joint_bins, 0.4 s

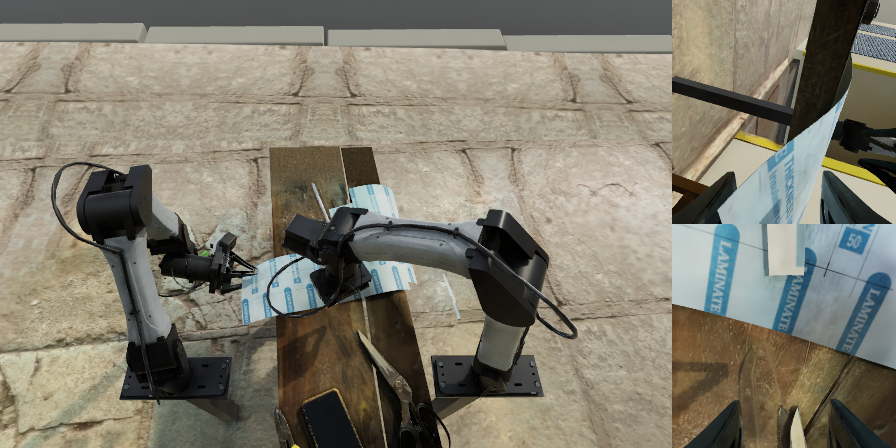R joints 63 103 76 -62 0 35, 146 -16 80, 0 2 -100, 48 -88 -2, 43. L joints 10 131 50 -49 70 30, 231 190 -14, -5 -96 -26, 18 -27 95, 42. Camera -180 -7 873, 53 0 -85, -1 -100 0

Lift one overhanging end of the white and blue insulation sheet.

118 152 158 122 128 120 110 128 128 128 128 128 128 70
